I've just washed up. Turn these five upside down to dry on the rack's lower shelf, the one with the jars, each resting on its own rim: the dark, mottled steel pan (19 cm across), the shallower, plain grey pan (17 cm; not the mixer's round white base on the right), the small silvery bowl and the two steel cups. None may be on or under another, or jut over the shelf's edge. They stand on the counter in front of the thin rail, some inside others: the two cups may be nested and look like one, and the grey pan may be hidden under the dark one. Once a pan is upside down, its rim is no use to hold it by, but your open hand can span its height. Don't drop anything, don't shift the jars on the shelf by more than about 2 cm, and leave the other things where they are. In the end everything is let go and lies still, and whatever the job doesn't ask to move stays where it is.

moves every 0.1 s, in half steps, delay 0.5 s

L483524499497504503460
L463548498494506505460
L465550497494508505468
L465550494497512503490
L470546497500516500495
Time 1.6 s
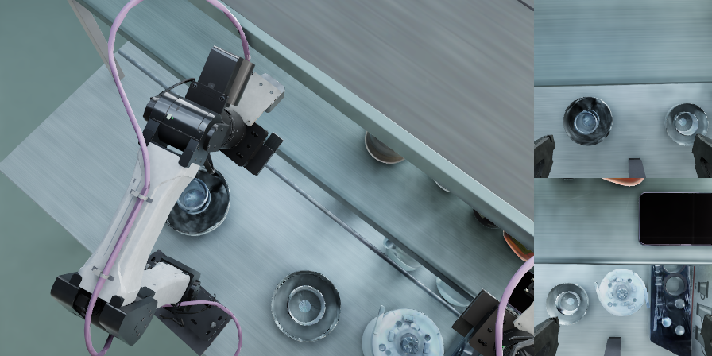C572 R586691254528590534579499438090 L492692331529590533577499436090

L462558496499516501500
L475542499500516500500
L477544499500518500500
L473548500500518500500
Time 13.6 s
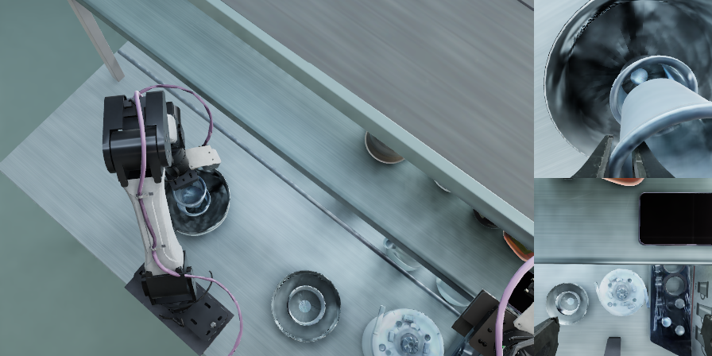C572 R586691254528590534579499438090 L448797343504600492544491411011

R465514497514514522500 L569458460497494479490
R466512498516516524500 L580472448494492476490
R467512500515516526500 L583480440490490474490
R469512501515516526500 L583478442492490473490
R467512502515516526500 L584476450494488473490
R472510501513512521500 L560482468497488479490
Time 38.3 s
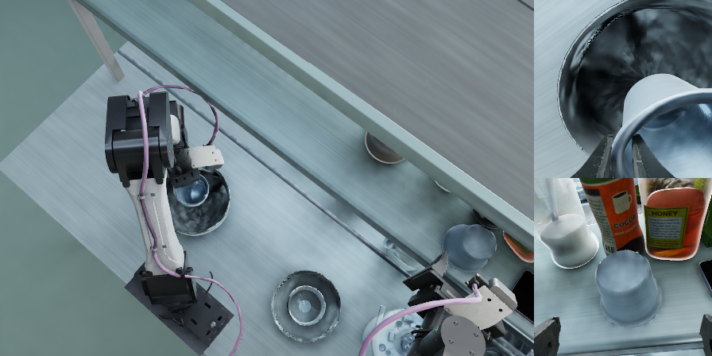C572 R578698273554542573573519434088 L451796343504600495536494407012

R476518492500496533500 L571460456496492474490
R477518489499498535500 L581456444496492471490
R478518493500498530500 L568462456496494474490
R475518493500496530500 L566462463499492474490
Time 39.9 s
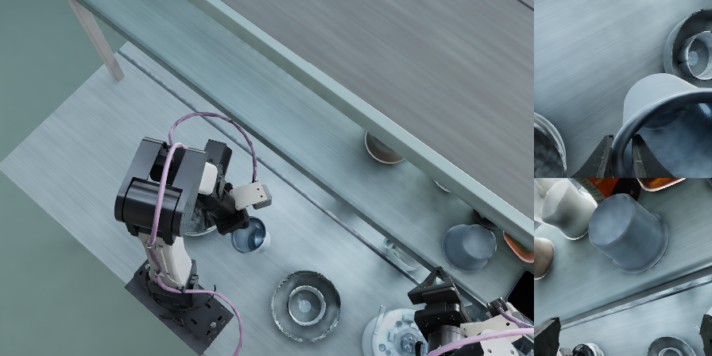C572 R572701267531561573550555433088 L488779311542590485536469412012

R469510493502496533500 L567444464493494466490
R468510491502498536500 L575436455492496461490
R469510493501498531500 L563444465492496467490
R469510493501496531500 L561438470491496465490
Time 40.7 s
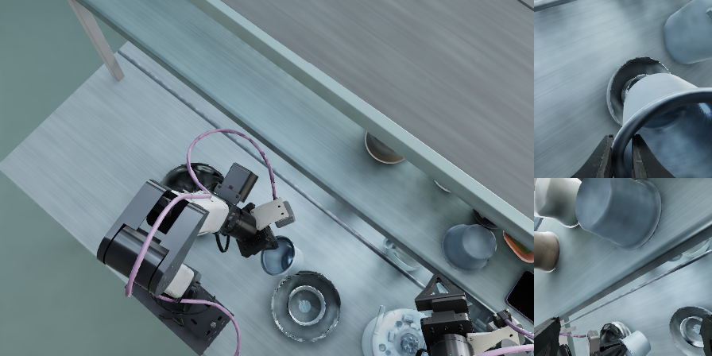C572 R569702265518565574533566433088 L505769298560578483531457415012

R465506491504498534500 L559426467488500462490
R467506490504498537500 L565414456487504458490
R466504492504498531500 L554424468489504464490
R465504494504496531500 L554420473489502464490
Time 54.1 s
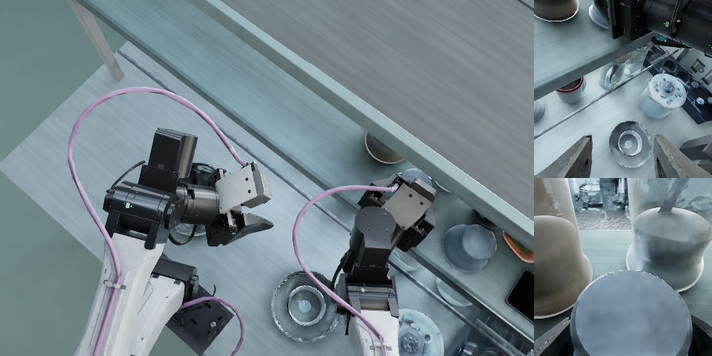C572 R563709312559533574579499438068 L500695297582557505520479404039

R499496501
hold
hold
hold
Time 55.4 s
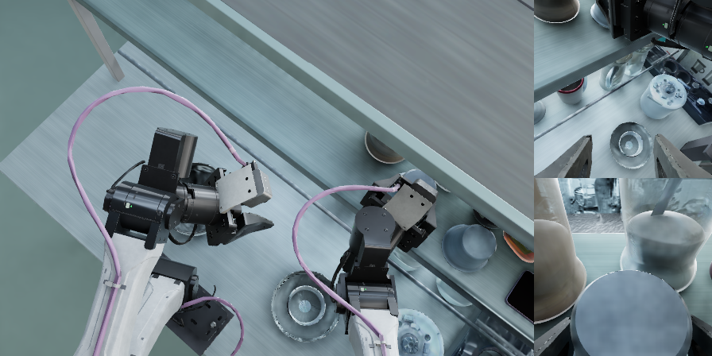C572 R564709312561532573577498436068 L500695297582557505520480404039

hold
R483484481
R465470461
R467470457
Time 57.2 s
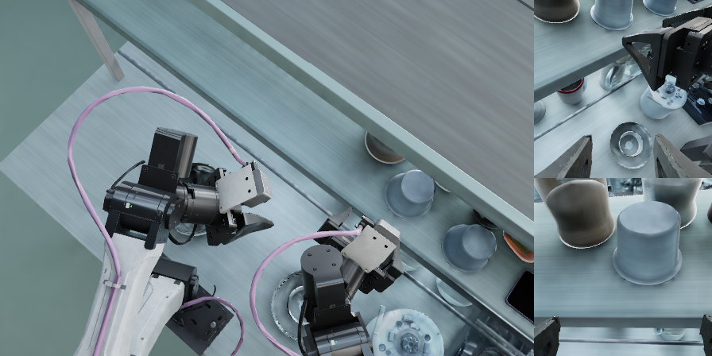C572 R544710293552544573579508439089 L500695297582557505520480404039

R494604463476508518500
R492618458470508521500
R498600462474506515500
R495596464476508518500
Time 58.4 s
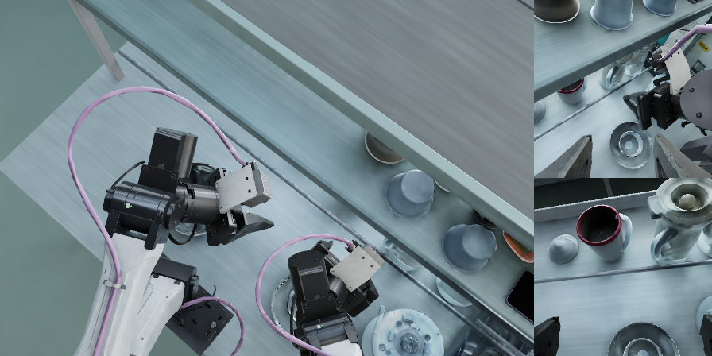C572 R539743285542571557572512432089 L500695297582557505520480404039

R485582459482510524500
R482600452476510527500
R488582454478508520500
R490580450478510520500
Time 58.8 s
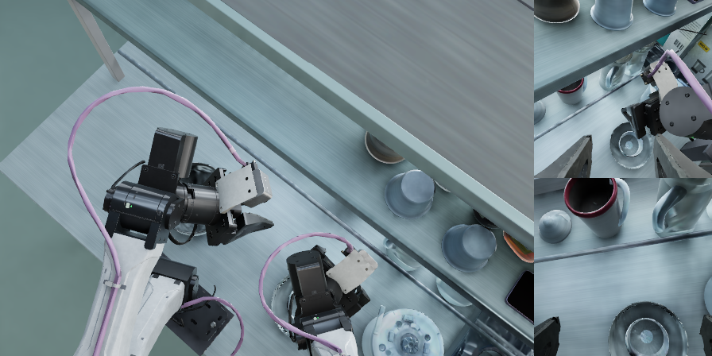C572 R536754283535579550569514429089 L500695297582557505520480404039

R489580448479510521500
R488594438473512524500
R490602426467512524500
R493596426467514526500
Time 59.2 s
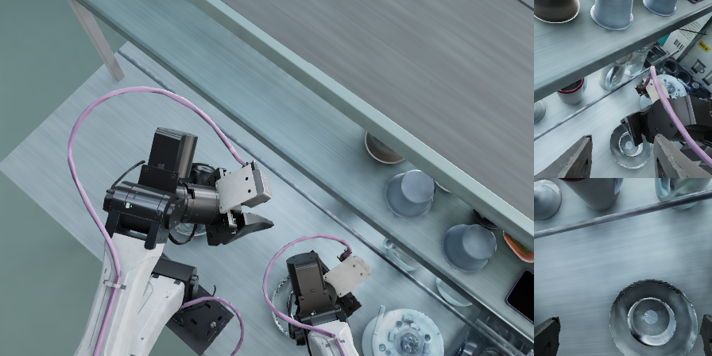C572 R532765280526586544566517427089 L500695297582557505520480404039

R494586430470514524500
R498582429470516524500
R498576429472514522500
R503570431472514520500
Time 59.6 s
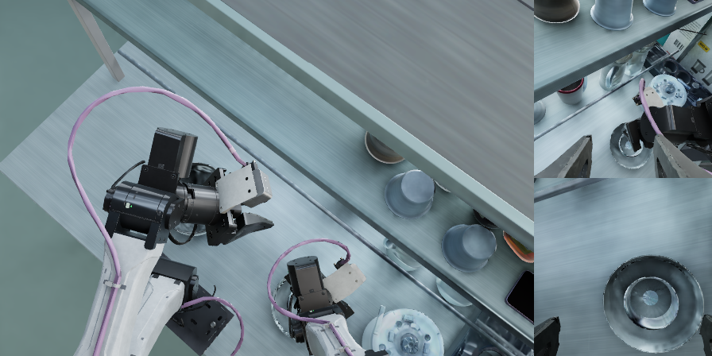C572 R529776276518592536562518424089 L500695297582557505520480404039

R501556435475512517500
R501548441477510513500
R503540446480510510500
R506536447481508509500
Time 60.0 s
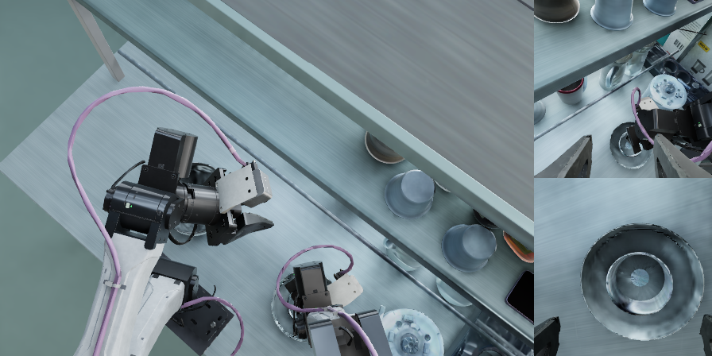C572 R527788271508597524556516419089 L500695297582557505520480404039

R507532451481508506500
R507528454483506505500
R507528451483506505500
R509528450483506505500
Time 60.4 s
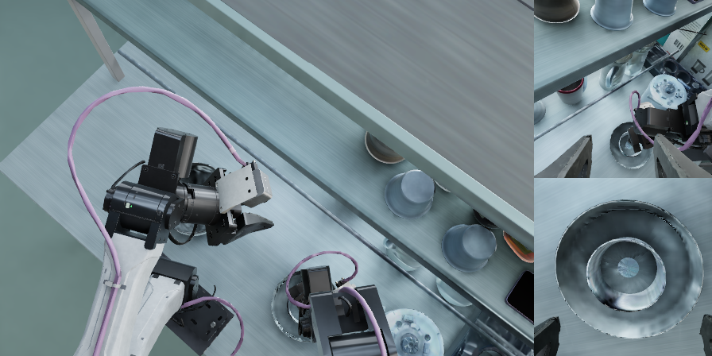C572 R527796267501599517551514415089 L500695297582557505520480404039

R507528448480506505500
R506522449481504503500
R506516452483504502500
R507512454484504501500
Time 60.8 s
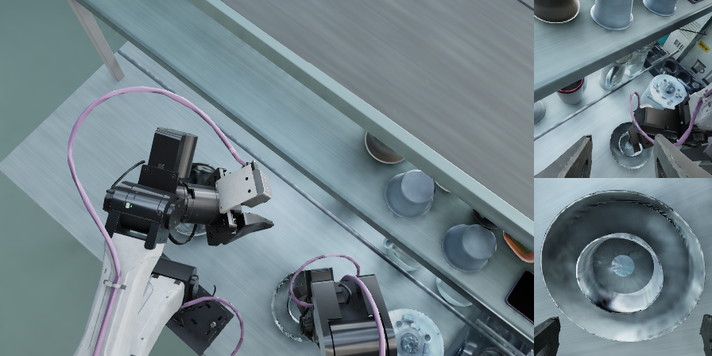C572 R527799265498599515549514414089 L500695297582557505520480404039

R509512450483504499500
R509512450483504499500
R509512447482504498500
R507510451483502499500
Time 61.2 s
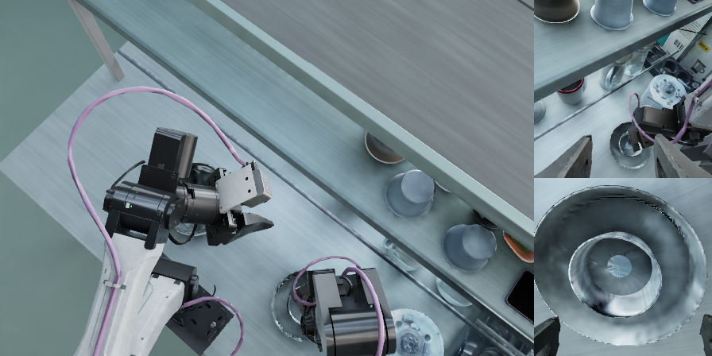C572 R527801265495599514547515413089 L500695297582557505520480404039

R506508462486502499500
R504504478492502500500
R501502489
R499500496
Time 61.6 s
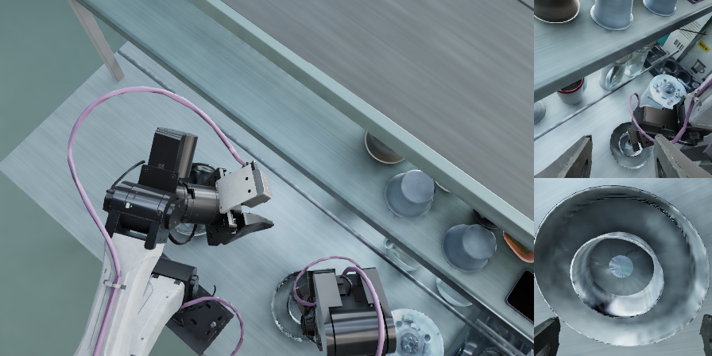C572 R527802264495599514547514413089 L500695297582557505520480404039

hold
hold
hold
hold
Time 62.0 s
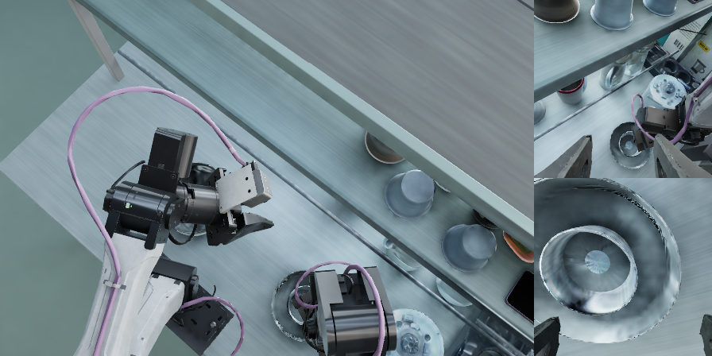C572 R528803259496600507546508411089 L500695297582557505520480404039

R500500503500500500460
R500500503500500500460
R500500503500500500460
R500500503500500500480
R500500503501500499489
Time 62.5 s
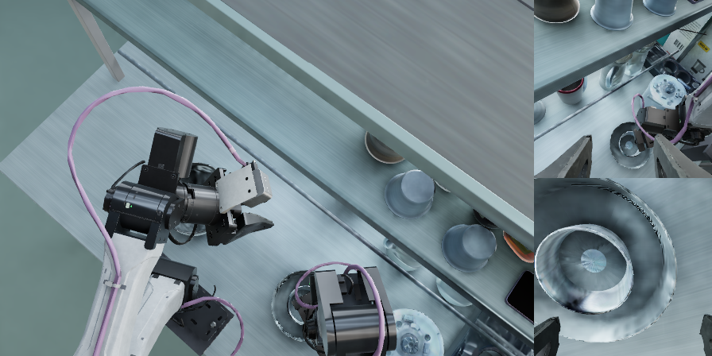C572 R528803259496600507545508411089 L500695297582557505520480404039

hold
hold
hold
R500520503
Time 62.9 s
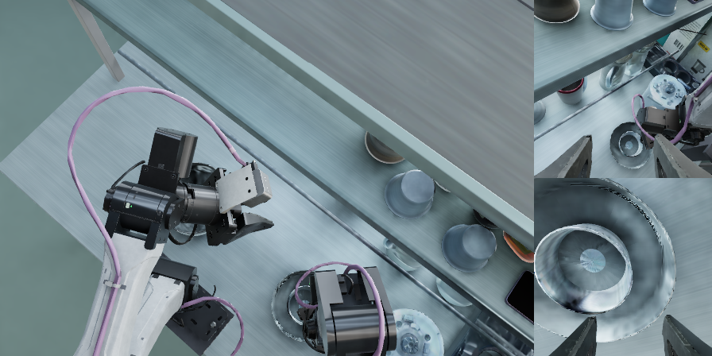C572 R528803259496600506545507411036 L500695297582557505520480404039

R498542507
R498556507
R498554513
R498532518508498500500
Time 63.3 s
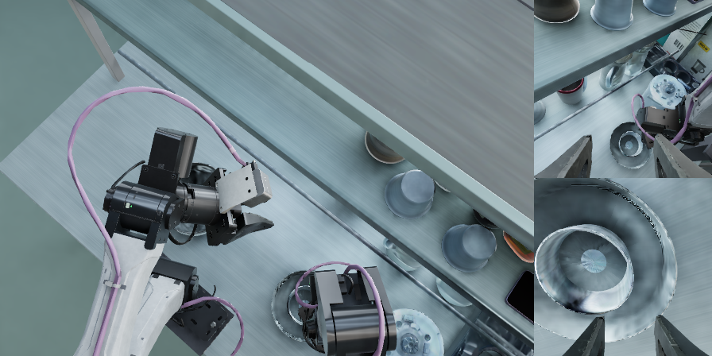C572 R528803259496600507545508411031 L500695297582557505520480404039

R498526518508498500500
R498524518508498500500
R498526510
R498524504
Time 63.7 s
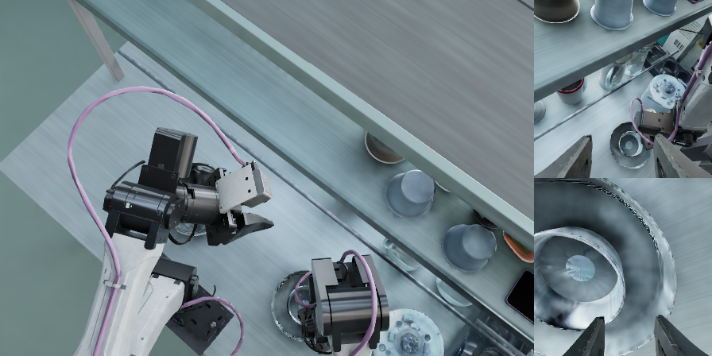C572 R528810257496600503544505411031 L500695297582557505520480404039

R498518507
R498518510
R498514510
R498516507
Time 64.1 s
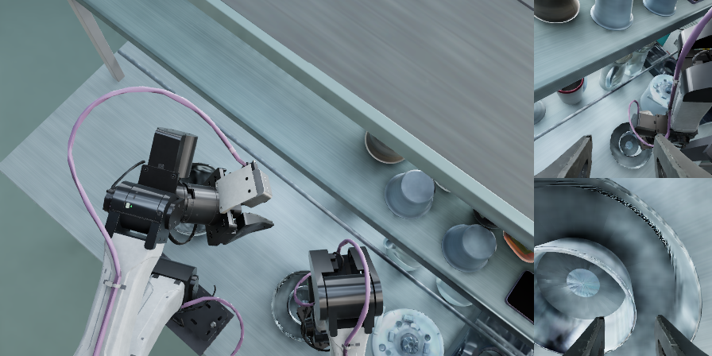C572 R528815259496600506544507411031 L500695297582557505520480404039

R498516504
R498512504
R500506503
R498502504
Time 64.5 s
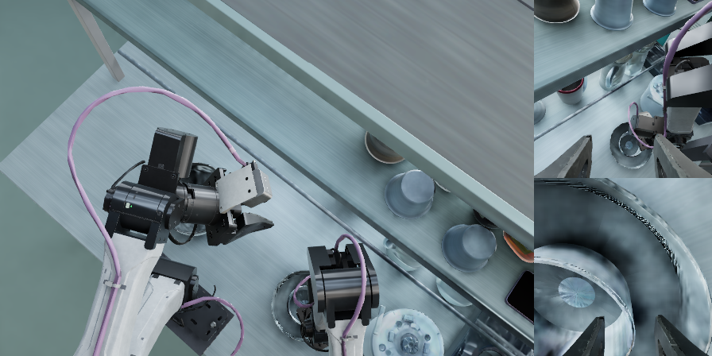C572 R528819259496600506544508411031 L500695297582557505520480404039

R498502504
hold
hold
hold
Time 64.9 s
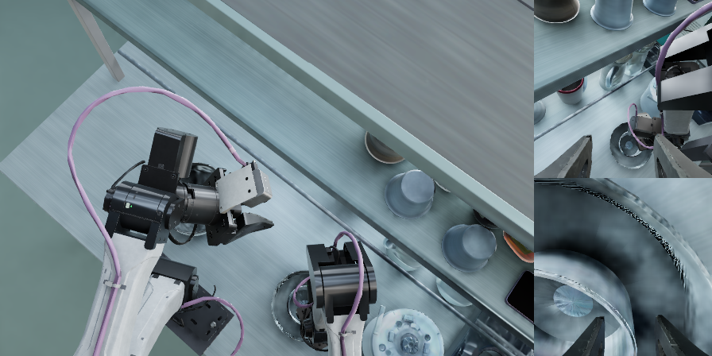C572 R528821259496600507544508411031 L500695297582557505520480404039

hold
hold
R500500500500498500469 L500500500500500500537
R500500500500498500469 L500500500500500500537
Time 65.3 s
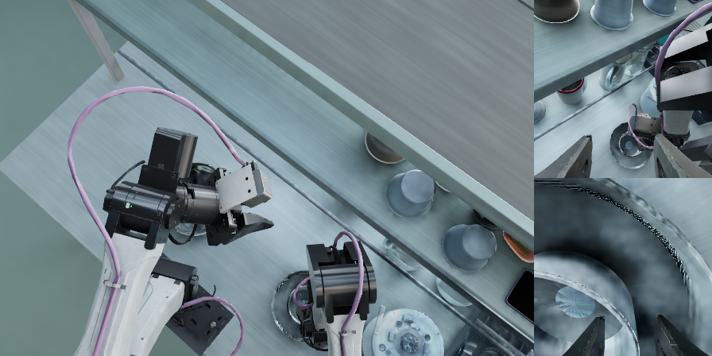C572 R528821260496600507544508411031 L500695297582557505520480404039

R499500499500498500488 L500500500500500500521
R500500497497500500492
R500500494497500500492
R500500494496500498492
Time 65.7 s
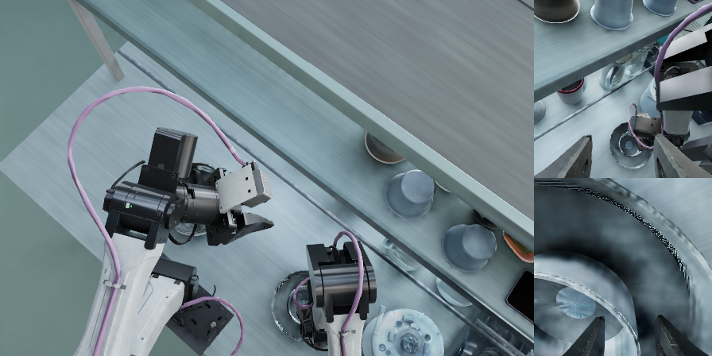C572 R528821260496600508544509411021 L500695297582557505520480404048

R500476494
R500452494
R502422496
R501404499499500499492
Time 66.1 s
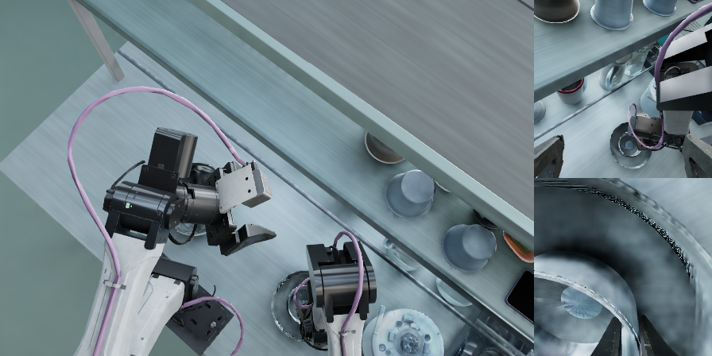C572 R528821261495599509544510411009 L500695297582557505520480404077

R501406504
R499414514510496499492
R497418521517492498492
R496428522521490497492
R495426537530488497492
R496424552537486499492
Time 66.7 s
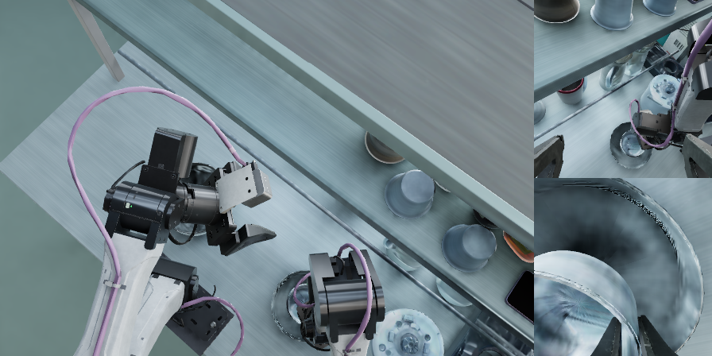C572 R527810261495599509545510411009 L500695297582557505520480404077

R499436547534488499492
R498430555540488499492
R497422559543488500492
R497428554538490501492
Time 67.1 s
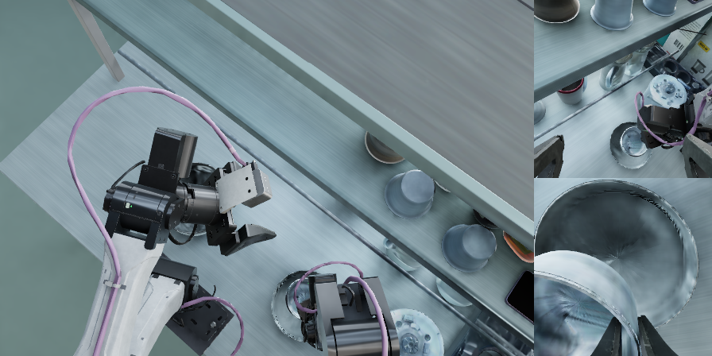C572 R526798263495598517548518414009 L500695297582557505520480404077

R495420561544490501492
R495416561545490503492
R496424549540490502492
R495414558544490501492
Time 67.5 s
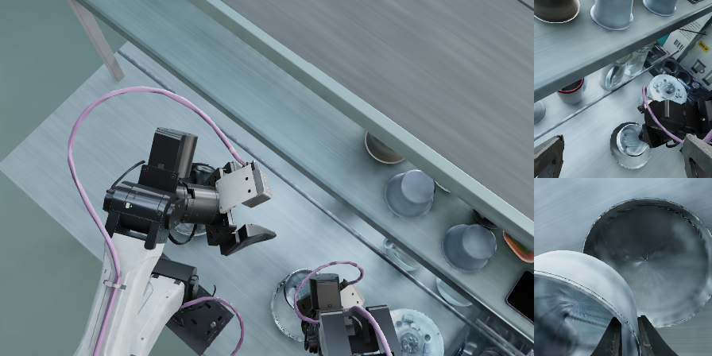C572 R526789268493595531552530420009 L500695297582557505520480404077

R494408559547488501492
R496414549542490502492
R496406552545488503492
R493402552547488501492
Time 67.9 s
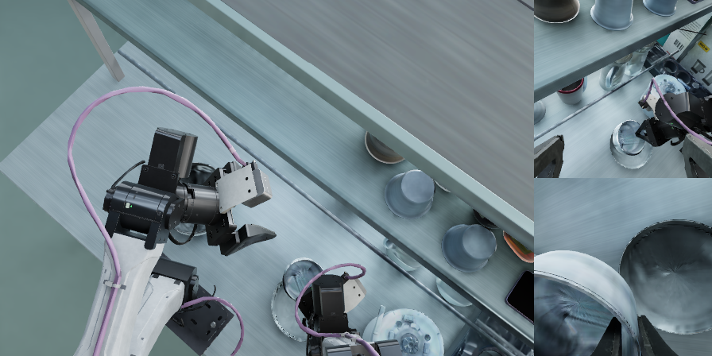C572 R525779274492588547556543429009 L500695297582557505520480404077

R493408546544490501492
R492400548548488500492
R492394548549488501492
R492402542547490501492
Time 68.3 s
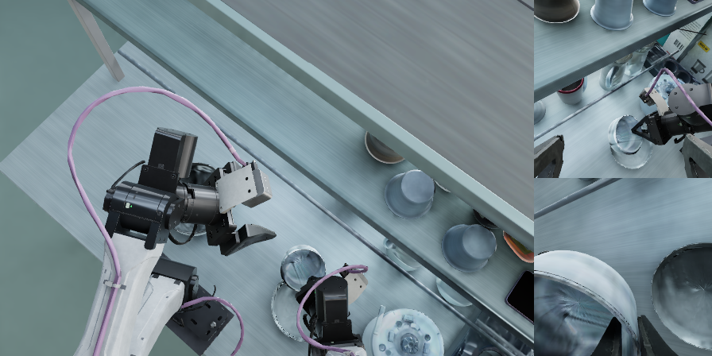C572 R524769280489579561559554441009 L500695297582557505520480404077

R495392542549490501492
R496386541552488502492
R498392537548490500492
R499384538551488500492
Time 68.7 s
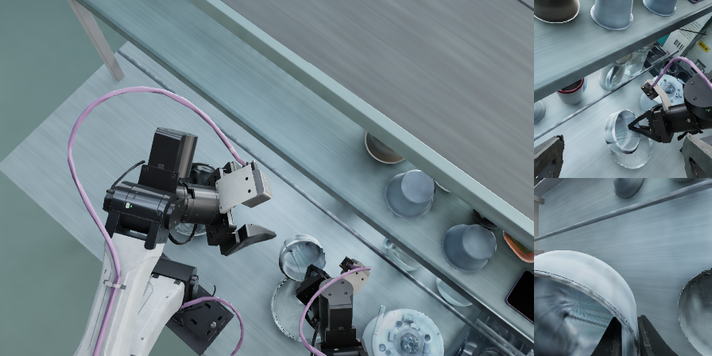C572 R523758285485568572562563453009 L500695297582557505520480404077

R501380537554488500492
R504382537551488500492
R505380536551488500492
R504382534551488500492
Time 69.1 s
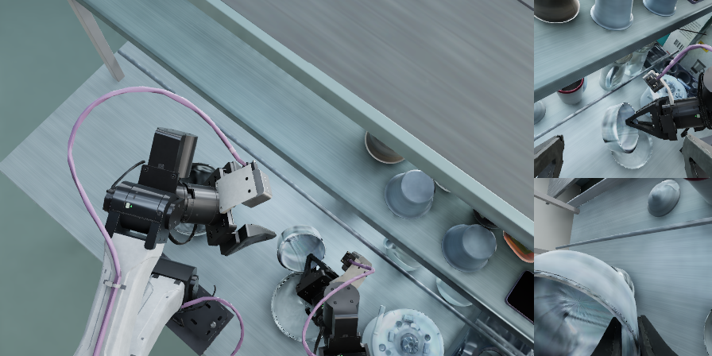C572 R522747289481555582563570467009 L500695297582557505520480404077

R504380534550490499492
R502382533547490498492
R501394528541492498492
R503402524540492499492
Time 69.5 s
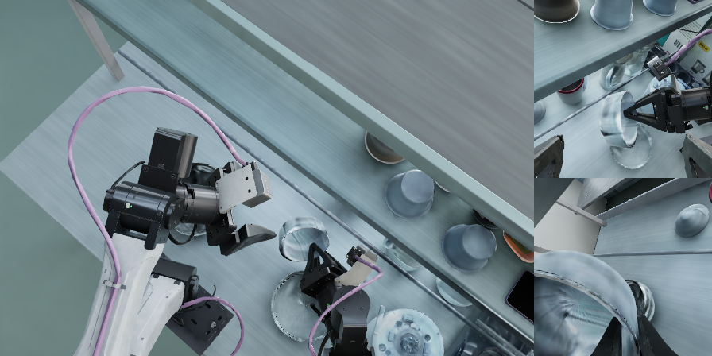C572 R523738292478542588564575481009 L500695297582557505520480404077

R503408521537494499492
R505410520536494498492
R503414519534494496492
R505416517533496498492
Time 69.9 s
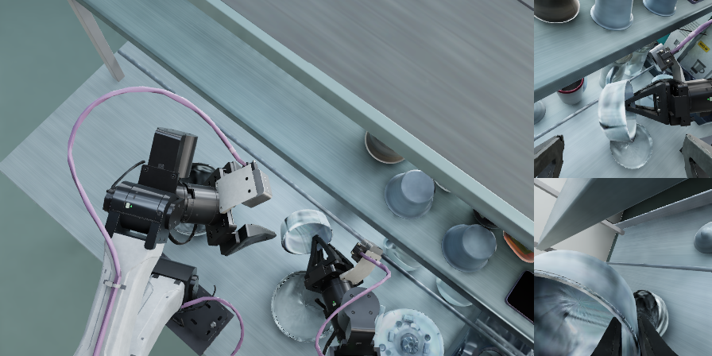C572 R523731295475532591563577491009 L500695297582557505520480404077

R503416516533496498492
R503418516531496496492
R503424516530496497492
R504428513527498497492
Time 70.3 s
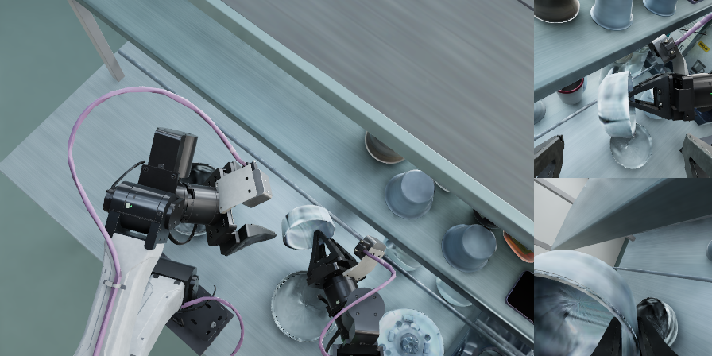C572 R524726296473526593563578497009 L500695297582557505520480404077

R505434512527498497492
R504436510524498497492
R504438510524498497492
R504440510524498497492
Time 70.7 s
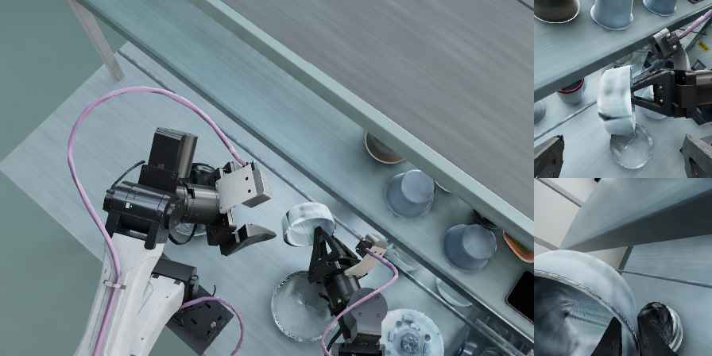C572 R524724297472522593563578501009 L500695297582557505520480404077

R502444509521498497492
R502456506517500498492
R500474503510500499492
R500492500
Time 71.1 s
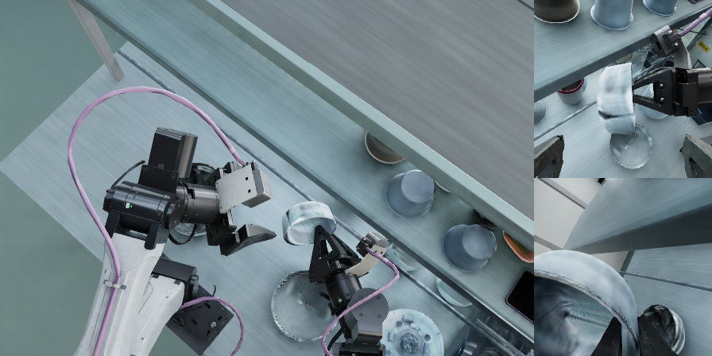C572 R524722298471520594563578503009 L500695297582557505520480404077

R500504500
R500506500
R500506500
R501506499
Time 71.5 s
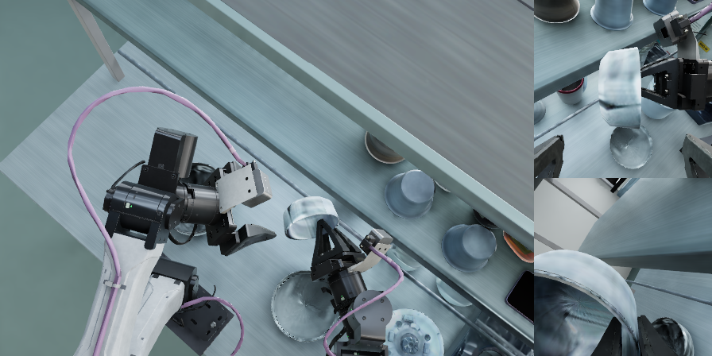C572 R524714299471511595564576511009 L500695297582557505520480404077

R500506500
R500506500
R500506500
R501506499
R501506499
R500506500 L514510504
R500506500 L529518506503498500500
R500504500 L539528508
L539532516501492501500
L528522526503488500500
L525518528503488500500
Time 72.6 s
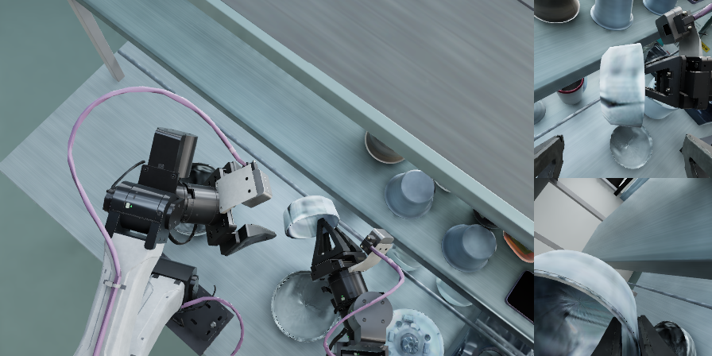C572 R524714299471510595564576511009 L500695297582557505520479404077

L521516527504490502500
L519518521504492502500
L517516519504492502500
L510516518503492500500
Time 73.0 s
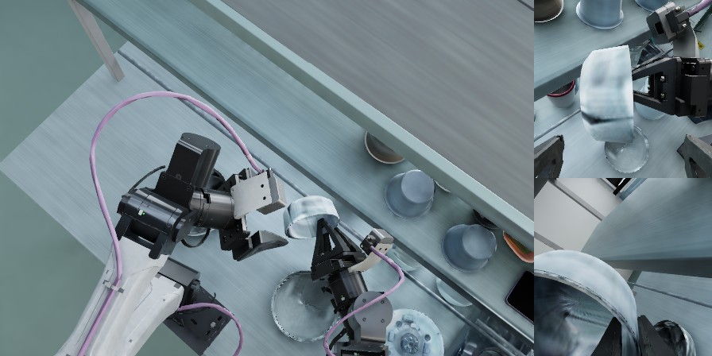C572 R524715299471511595564576511009 L505698295582557501516479404077

L512514516503494500500
L513514515504494502500
L513514512504496502500
L509512513504494502500
